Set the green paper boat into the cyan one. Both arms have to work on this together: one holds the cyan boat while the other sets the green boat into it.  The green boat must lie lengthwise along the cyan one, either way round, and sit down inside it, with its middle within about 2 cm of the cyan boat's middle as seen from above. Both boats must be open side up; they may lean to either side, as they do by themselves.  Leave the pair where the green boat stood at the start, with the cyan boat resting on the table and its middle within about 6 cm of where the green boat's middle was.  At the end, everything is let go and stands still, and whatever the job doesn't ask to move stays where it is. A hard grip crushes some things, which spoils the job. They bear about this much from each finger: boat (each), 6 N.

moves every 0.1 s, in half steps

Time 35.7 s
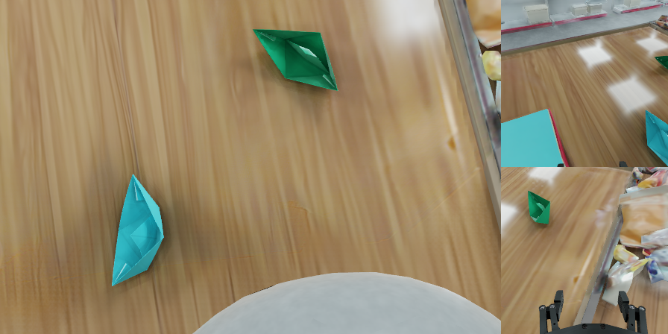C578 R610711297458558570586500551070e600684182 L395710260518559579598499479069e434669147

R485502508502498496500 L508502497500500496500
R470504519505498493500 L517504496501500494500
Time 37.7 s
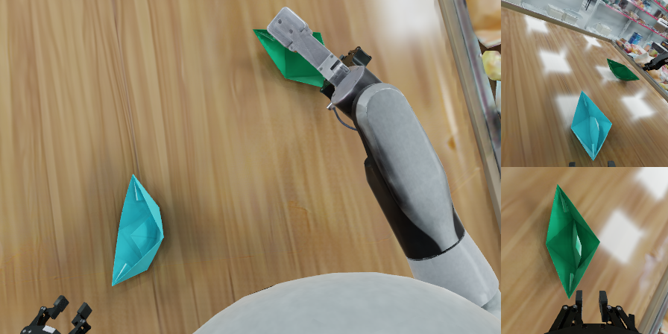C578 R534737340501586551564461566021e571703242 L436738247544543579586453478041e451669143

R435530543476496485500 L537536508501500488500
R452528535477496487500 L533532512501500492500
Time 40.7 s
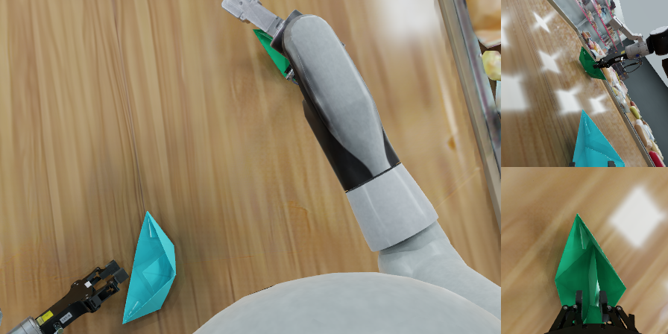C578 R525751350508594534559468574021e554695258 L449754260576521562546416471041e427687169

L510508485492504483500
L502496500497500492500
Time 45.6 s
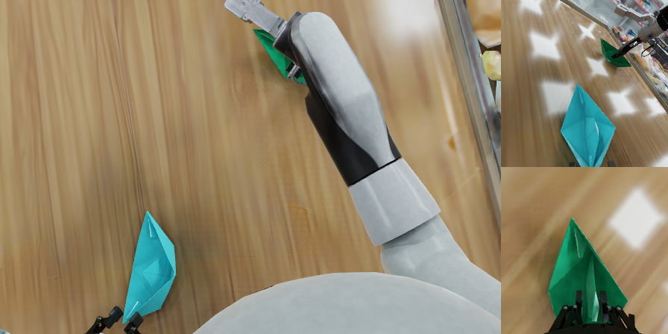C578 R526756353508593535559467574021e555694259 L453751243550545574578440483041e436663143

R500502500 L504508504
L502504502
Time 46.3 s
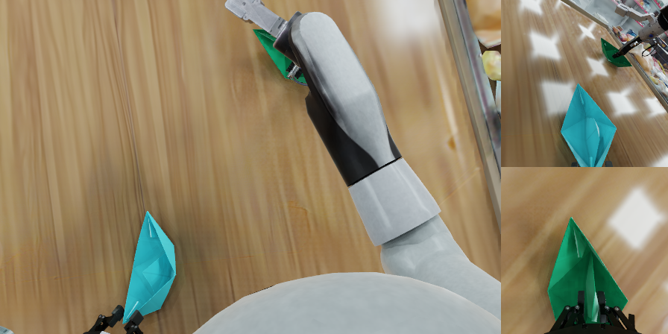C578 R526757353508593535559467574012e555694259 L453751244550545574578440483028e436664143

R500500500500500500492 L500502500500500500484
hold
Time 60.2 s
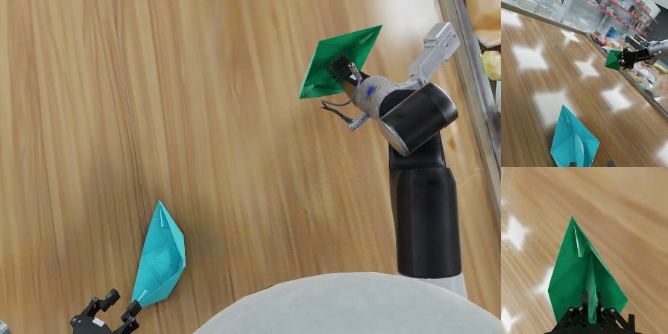C578 R535739339474579555554559440007e559705225 L454738248556539573579448468040e422655145

L479530473491492487500
L484536480
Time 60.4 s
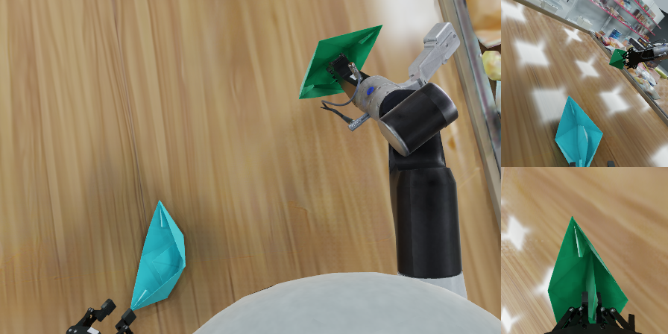C578 R535739339474579555554559440007e559705225 L452741245556539573578444471040e423655145

L495520493
L498506498
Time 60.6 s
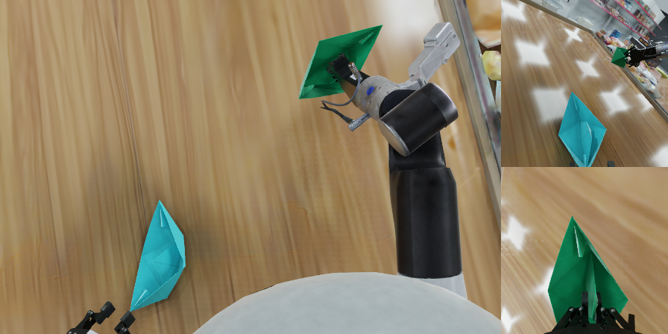C578 R535739339474579555554559440007e559705225 L451743244555539573578444471040e423656145

hold
hold
L507504505500498500500
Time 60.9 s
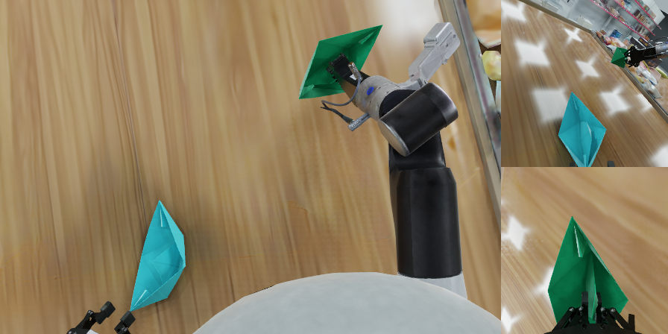C578 R535739339474579555554559440007e559705225 L451743244555539573578444471040e423657145

L515508508498496500500
L517508510
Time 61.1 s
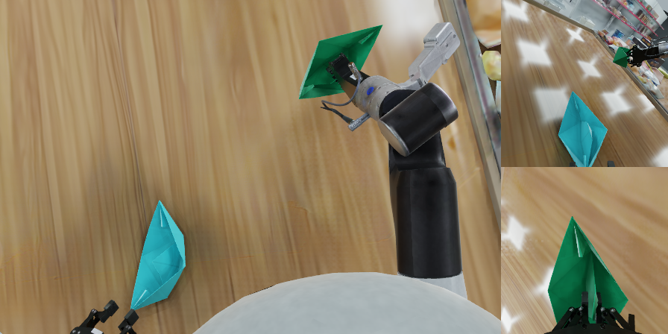C578 R535739339474579555554559440007e559705225 L453744245554540574578444473040e424658145

L513510508498498500500
L509512507
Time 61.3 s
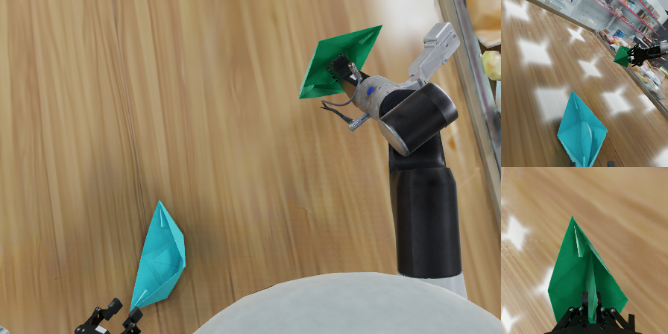C578 R535739339474579555554559440007e559705225 L454745246554540574578444473040e424659146

L509512507498498500500
L505512507
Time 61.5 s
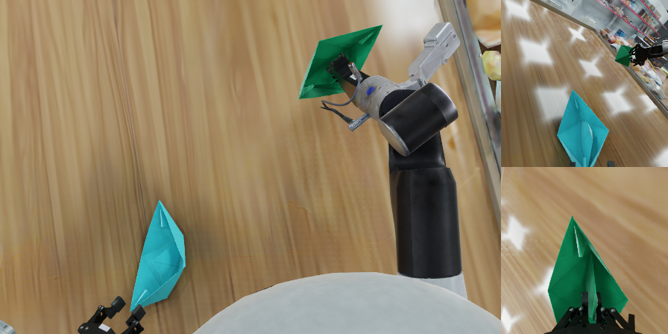C578 R535739339474579555554559440007e559705225 L455746247554541574579444474040e425660146

L505510505
L505510505498498500500
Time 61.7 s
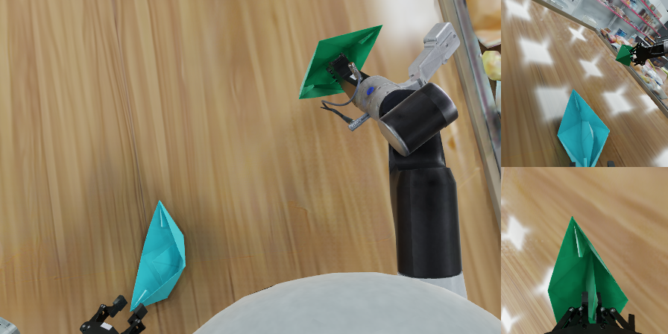C578 R535739339474579555554559440007e559705225 L455747247553541574579444475040e425661146

L505510505
L504508502
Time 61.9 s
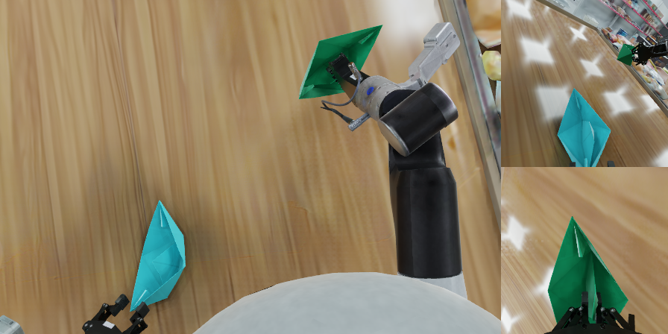C578 R535739339474579555554559440007e559705225 L456748247553541574579444475040e425661146

L502506502
L502506502
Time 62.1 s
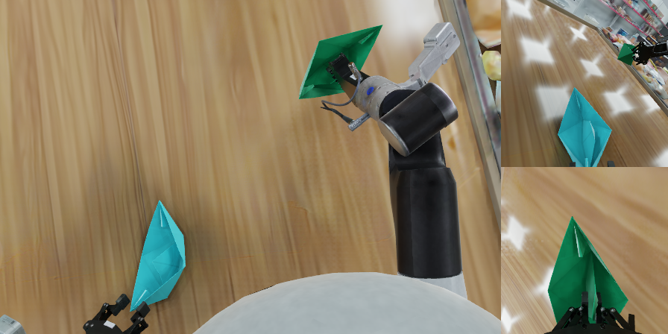C578 R535739339474579555554559440007e559705225 L456749247553542574579444475040e425662147

L502508502
L502510502
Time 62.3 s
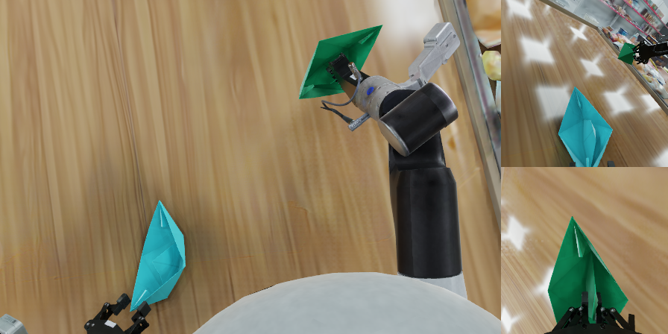C578 R535739339474579555554559440007e559705225 L456749248553542574579443475040e425663147

L502510504
L504508504
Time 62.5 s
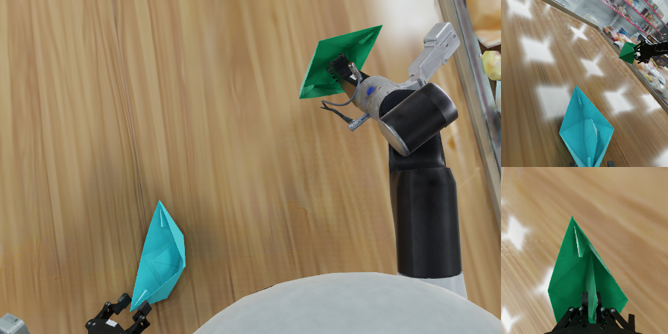C578 R535739339474579555554559440007e559705225 L456750248553542574579443475040e426663147

L504508504
L502508502
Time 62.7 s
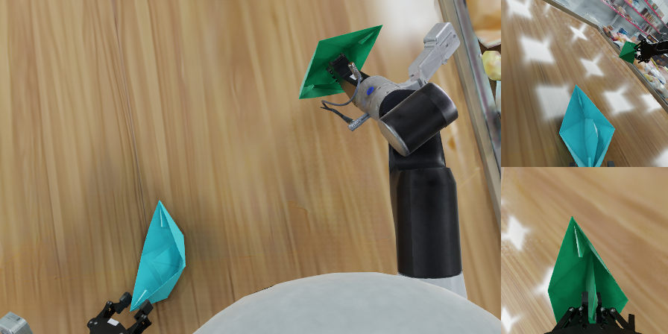C578 R535739339474579555554559440007e559705225 L457751248553542574579443475040e426664148

L502508504
L502506502
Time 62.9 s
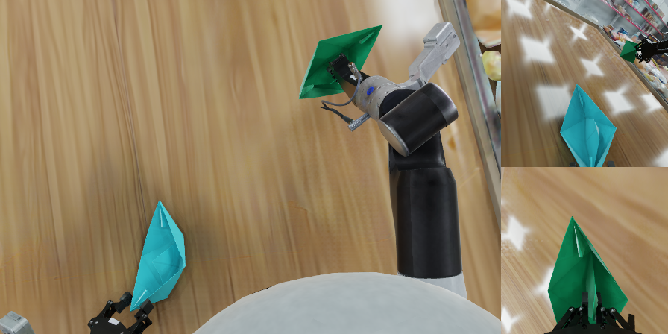C578 R535739339474579555554559440007e559705225 L457752248553542574579443475040e426665148

hold
hold
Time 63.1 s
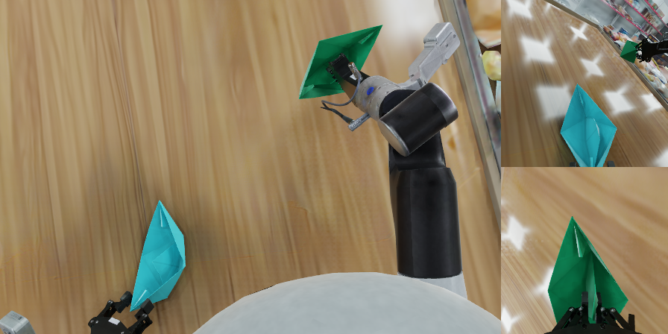C578 R535739339474579555554559440007e559705225 L457752248553542574579443475040e426665148

hold
hold
L500500500498500502483
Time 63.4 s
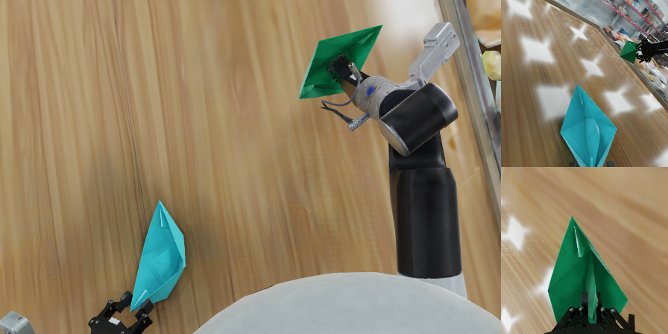C578 R535739339474579555554559440007e559705225 L457752249553542574579444476038e426665148

L500500500498500502483
L500498500500500500488
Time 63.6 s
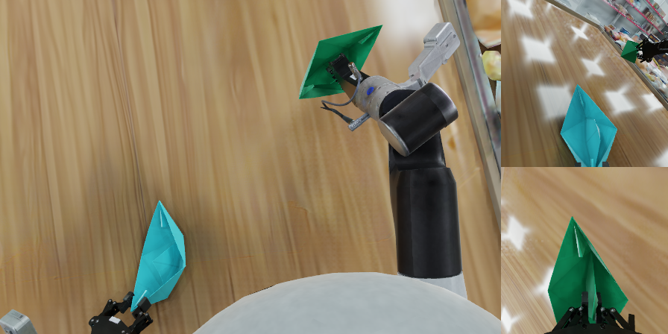C578 R535739339474579555554559440007e559705225 L457752249553542574579444476026e426665148

hold
hold
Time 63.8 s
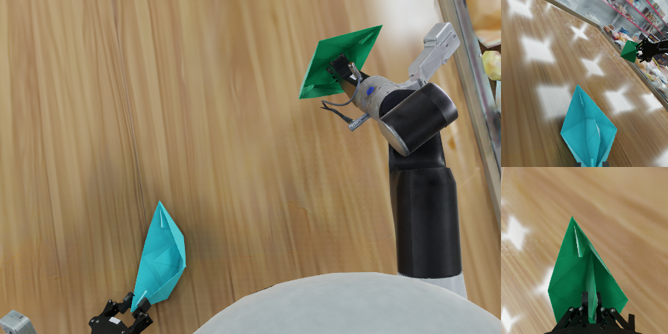C578 R535739339474579555554559440007e559705225 L457752249553542574579444476026e426665148

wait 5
L500490500
L500480500
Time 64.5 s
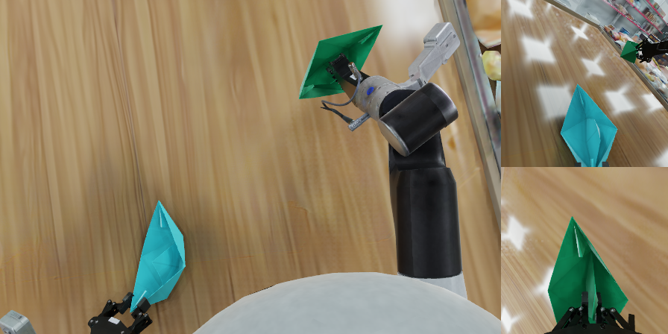C578 R535739339474579555554559440007e559705225 L457751249553542574579444476026e426664147

L500466500
L500458498
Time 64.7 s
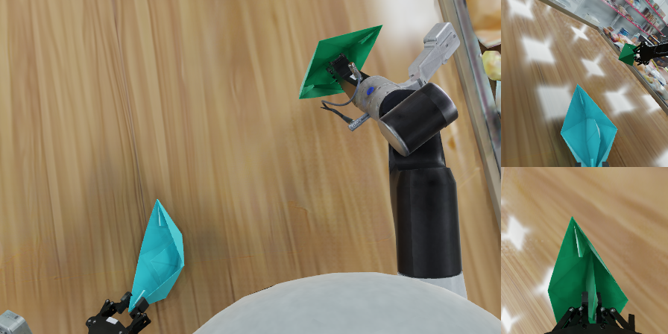C578 R535739339474579555554559440007e559705225 L457747249553542574579444476026e425662146

L500472498
L500492498
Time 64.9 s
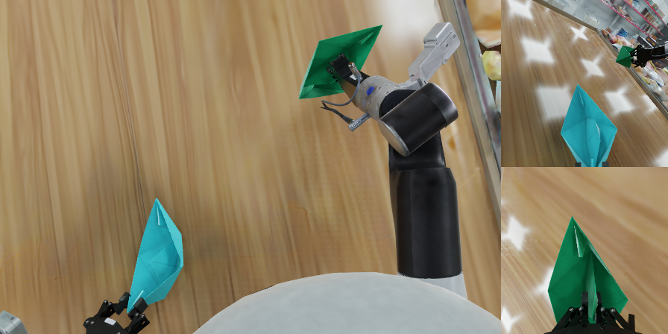C578 R535739339474579555554559440007e559705225 L457745249553542574579444476026e425660146

hold
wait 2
R500498500 L502498502502502504500
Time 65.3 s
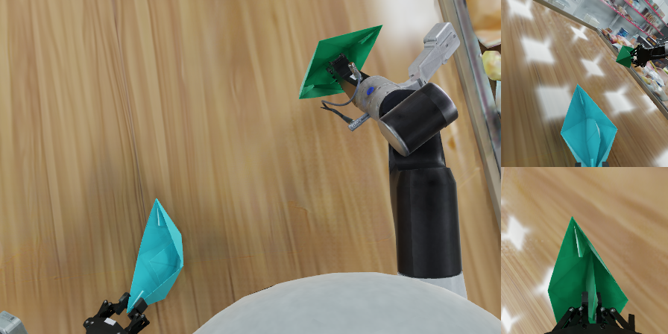C578 R535739339474579555554559440007e559705225 L457745249553542574579444476026e425660146

L505494507503506510500
R500494502e536504504 L516490522506512519500
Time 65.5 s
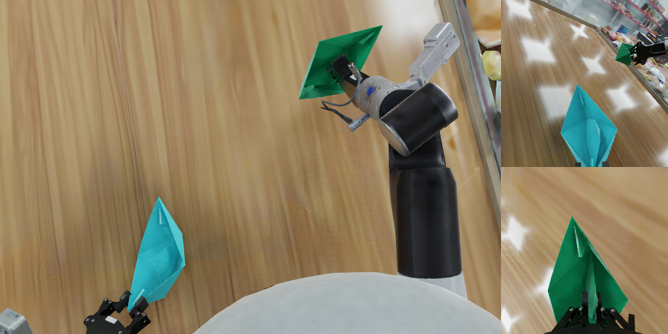C578 R534739339474579555554559440007e560705225 L457745250552545573581449473026e424659146

R500490502e547504508 L524486537509518525500
R506490501502500496500 L543484563511520527500
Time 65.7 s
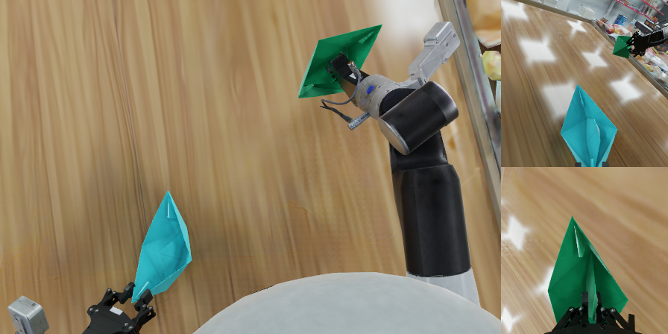C578 R534738339474579555554559440007e564705226 L460744254552548571584458467026e423661148

R502488500 L556484585513520528500
R502490500e537500508 L567482601515520526500
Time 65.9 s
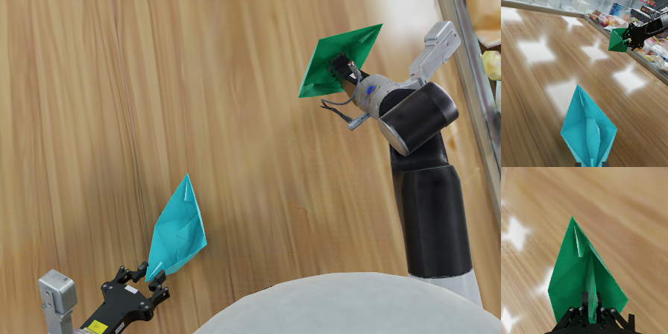C578 R534737339474579555553560440007e566705226 L465743262552551569586468459026e421666152

R502488500e549500512 L568484605515520524500
R506488501 L570486607516518522500
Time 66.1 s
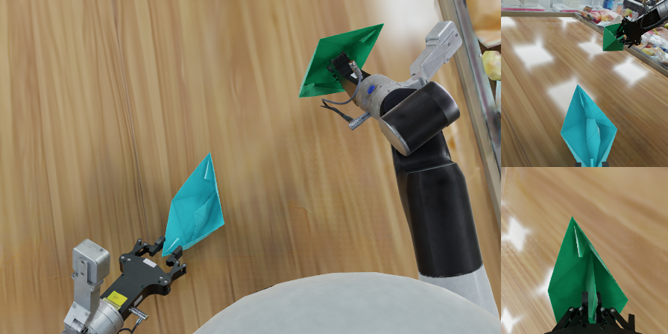C578 R535736339474579555554559440007e570705227 L472743272552553567585478452026e421674158

R502488502 L568488609518516522500
R500488502e537498512 L570490609516516520500
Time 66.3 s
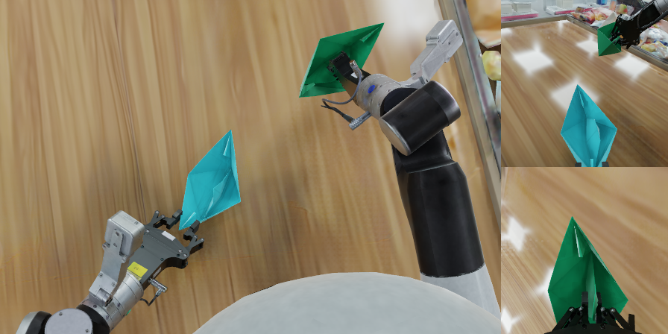C578 R534736338474579555553559440007e571705228 L478743282551554567584487446026e422682167

R502488502e546496516 L570492609516514518500
R506496503 L570492609516514518500e537572599
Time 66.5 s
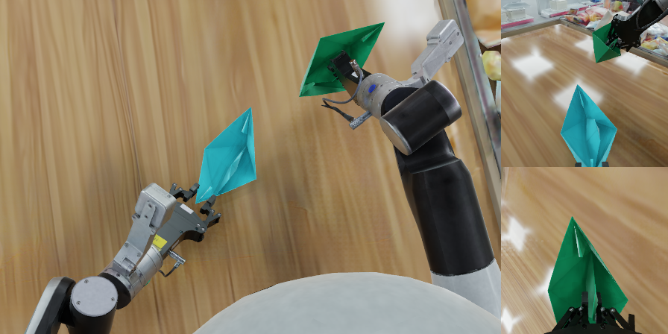C578 R535735338474579555554559440007e575705229 L485743292550555567581496442026e424689176

R502500502 L570496605516516518500
R500506502 L572496607516516516500
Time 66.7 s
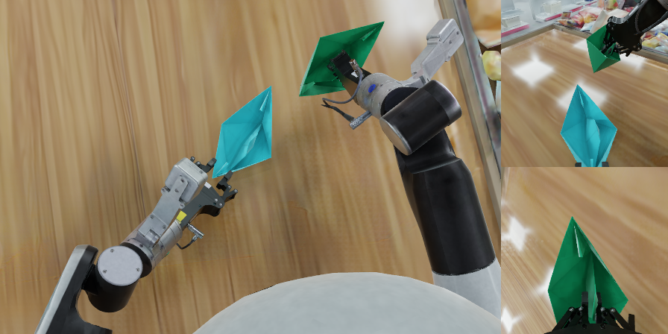C578 R535735339474579556554560440007e576705229 L491743302550554567578505438026e428695186

R502508502500502498500e528496505 L570500605516516518500
R502512500e532496506 L572502605520516520500
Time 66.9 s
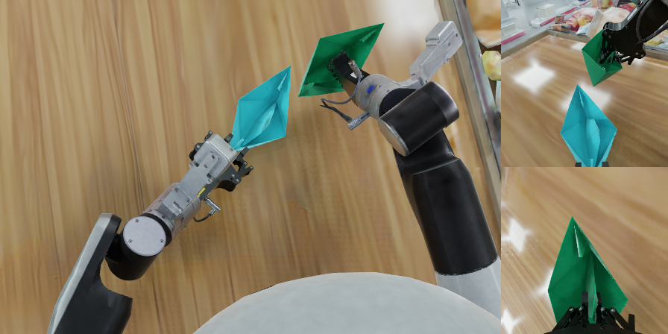C578 R535736339475579556553559440007e578705229 L498744312550554568574514434026e431698197

R504510500 L572504603521518523500
R502508500 L567510595521520523500
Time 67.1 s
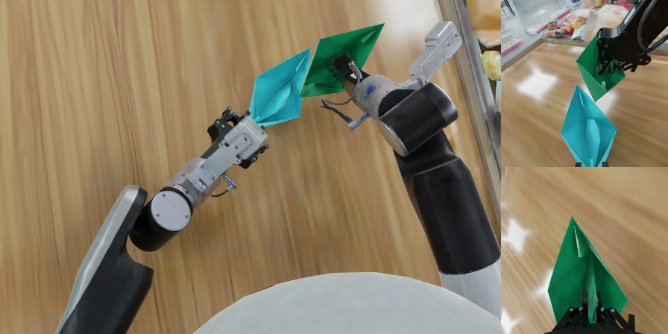C578 R535737339475579556554559440007e580704230 L504745322550554568568525431026e435700208

R500510500 L562512588523520523500
R500510500 L545516562524518521500
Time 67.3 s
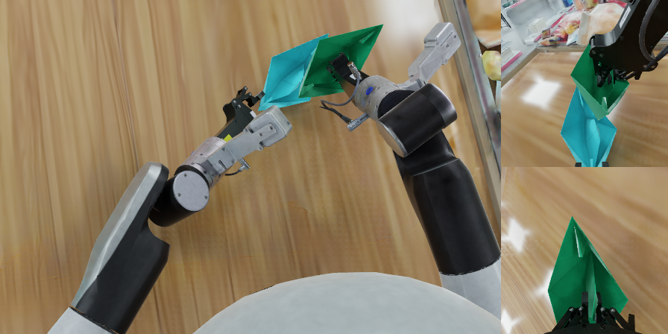C578 R535738339475579556554559440007e580704230 L509747330550552570561536429025e438700216

R502508500e518496502 L533516540520518518500
R502506500e520496502 L518518518514512514500
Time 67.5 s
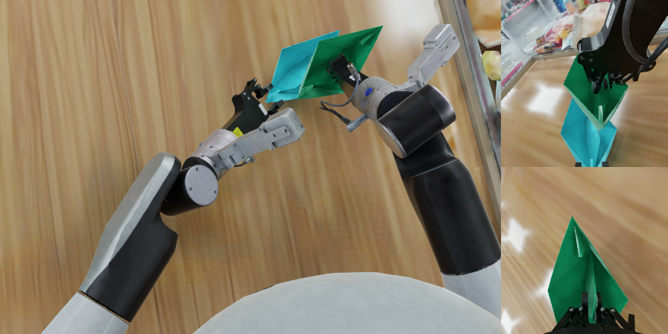C578 R535739339475579556554559440007e581704230 L512749333551550570555544429025e439699220

R502504500 L511510509511508509500e509500509
R500502502 L506506501505506505500
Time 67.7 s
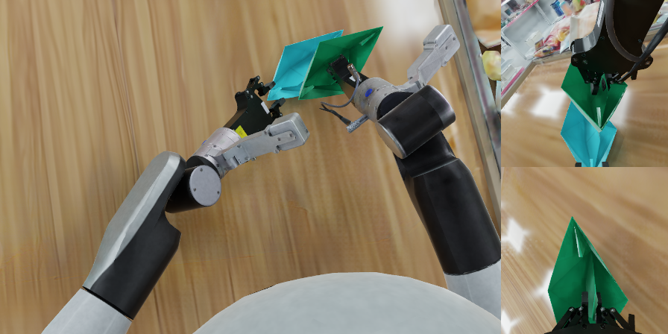C578 R535739339475579556554559440007e582704230 L512750334551549571552548429025e440699221

L504502498
hold
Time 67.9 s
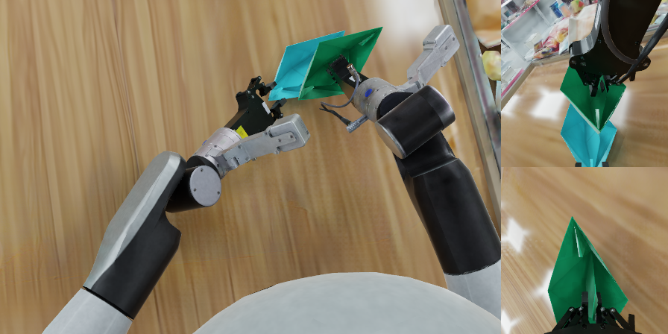C578 R535739339475579556554559440007e582704230 L513750334551549570551548429025e440699221

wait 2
R490504503
R481512504
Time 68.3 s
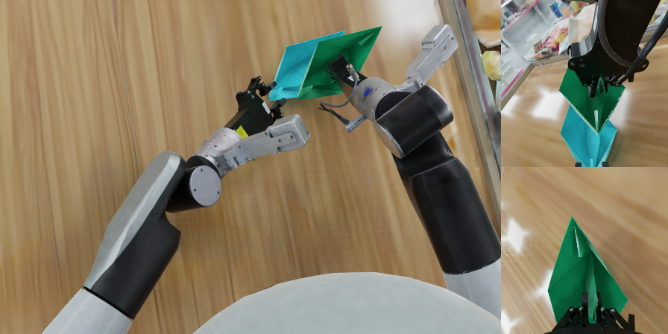C578 R534740339476579556554559440007e582704230 L513750334551549570551549429025e440699221

R473516503500498502500
R473516503
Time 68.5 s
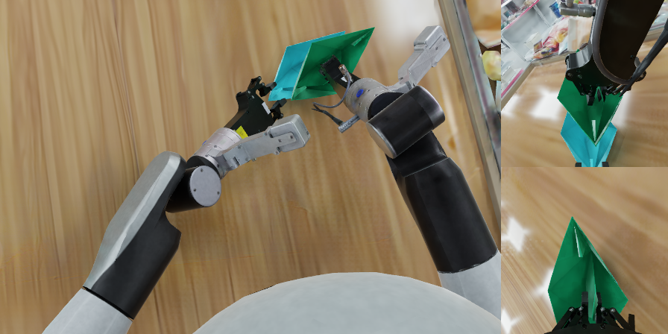C578 R532742339475579556554559440007e581704231 L513750334551549570551549429025e440699221

R479518506
R481518506
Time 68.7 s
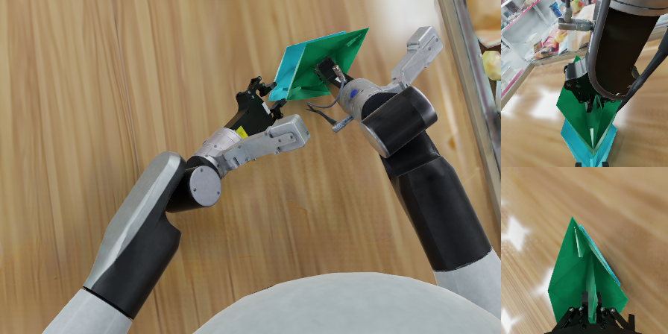C578 R530744340475579556554559440007e580704231 L513750334551549570551549429025e440699221

R485518504
R485516504e505498509
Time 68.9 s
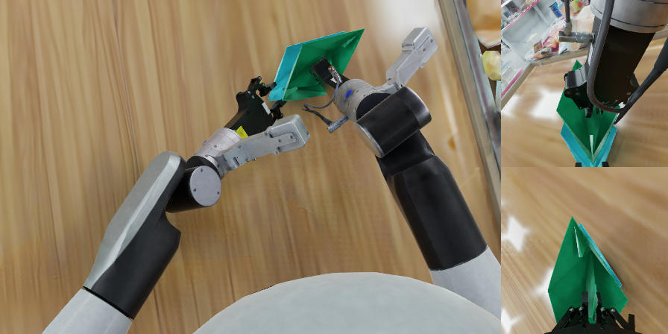C578 R528745340474579556554559440007e579704232 L513750334551549570551549429025e440699221

R488514503e507498509
R492512503
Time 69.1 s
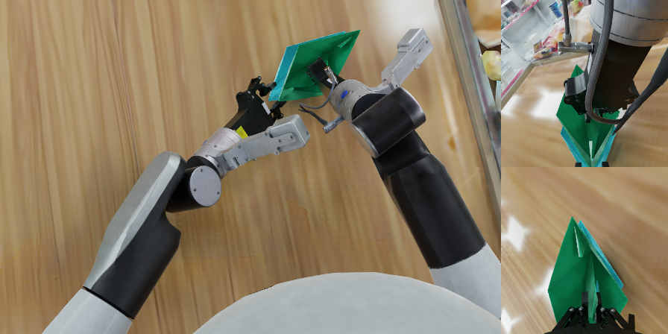C578 R527747341474579556554559440007e580704233 L513750334551549570551549429025e440699221

R492510503
R493510505
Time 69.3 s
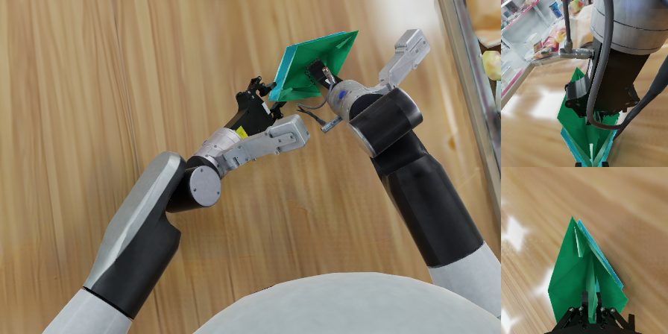C578 R527748341474579556554559440007e580704233 L513750334551549570551549429025e440699221

R493510505
R493510505
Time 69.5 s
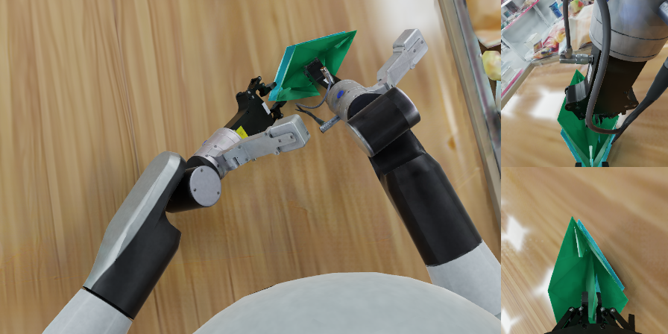C578 R526749341474579556554559440007e579704234 L513750334551549570551549429025e440699221

R494508503
R494506503e507498507
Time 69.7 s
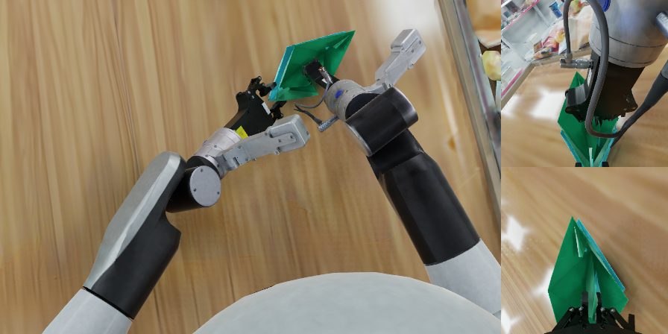C578 R526750342474579556554559440007e579704234 L513750334551549570551549429025e440699221

R496506504e509498507
R497506506
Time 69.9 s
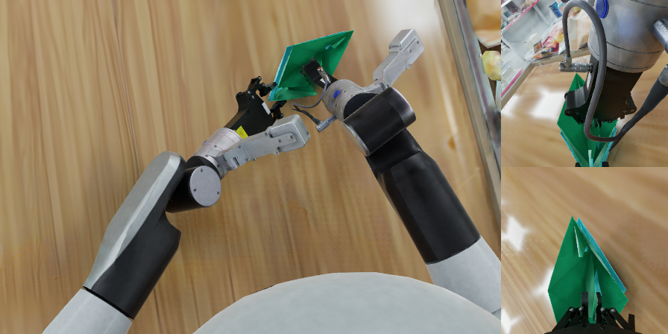C578 R525750342474579556554559440007e580704235 L513750334551549570551549429025e440699221

R498506504
R496506504
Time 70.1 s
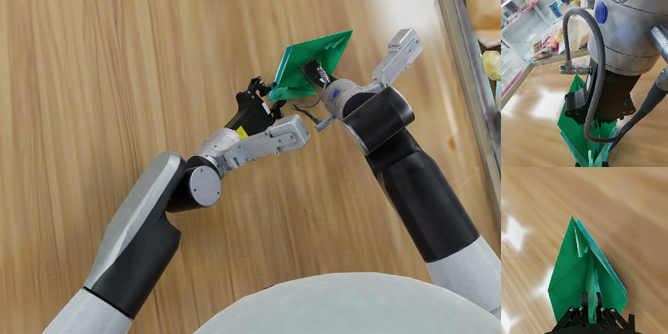C578 R525751342474579556554559440007e580704235 L513750334551549570551549429025e440699221

R496506504
R496506504
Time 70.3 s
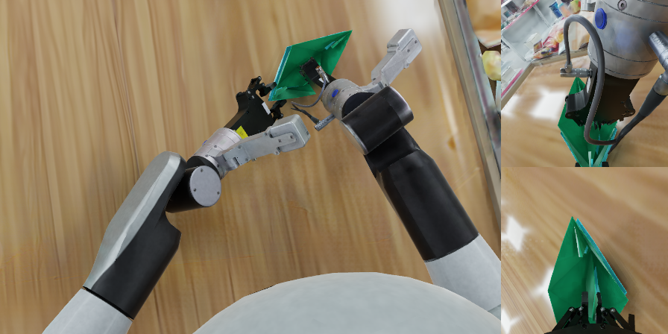C578 R525752343474579556554559440007e580704236 L513750334551549570551549429025e440699221

R496506504
R496506504
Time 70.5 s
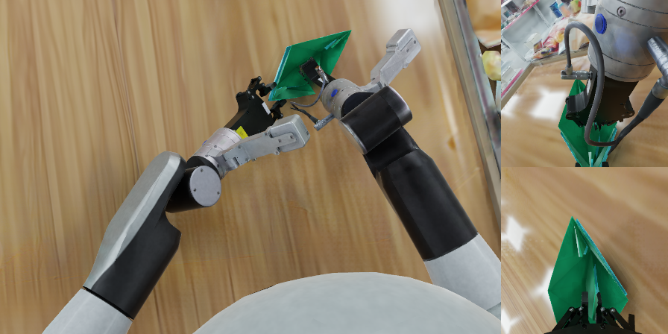C578 R525753343474579556554559440007e579704236 L513750334551549570551549429025e440699221

R494506503
R494506503
